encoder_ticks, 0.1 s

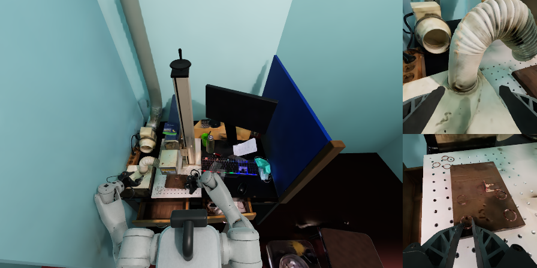R joints -71 -76 58 -93 -20 40 62, 420 82 32, 19 68 -71, 97 -26 1, 17. L joints 90 -66 -126 -99 15 39 -72, 460 400 126, 75 -31 -58, -38 -92 0, 82. Camera -84 -59 1163, 66 2 -76, 0 -100 -2
1236,1178,2712,985,1823,2501,2755,17,3076,1299,619,923,2216,2496,1231,82

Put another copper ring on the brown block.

1233,1175,2710,991,1822,2495,2752,13,3076,1299,619,923,2216,2496,1231,82
